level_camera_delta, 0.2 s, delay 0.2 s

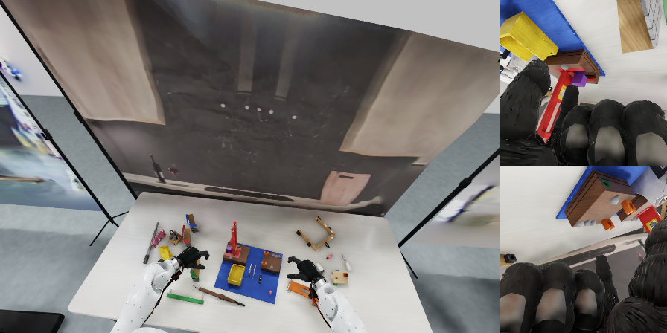R 210 1158 452, -89 44 13, -15 -1 -99, 55, tips -18 -108 188, -19 -178 187, -4 -125 121, 9 -127 110, 20 -126 101. L -207 1153 480, 78 60 -19, 22 3 98, 29, tips 1 121 186, -3 167 185, 1 125 124, 13 124 111, 23 124 101. Camera 1274, 1 71 71, 100 -1 0

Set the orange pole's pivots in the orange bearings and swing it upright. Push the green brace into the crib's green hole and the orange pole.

R558509466499506503503t501500500i500500500l500500500 L464510444500497498504t500500500i500499500
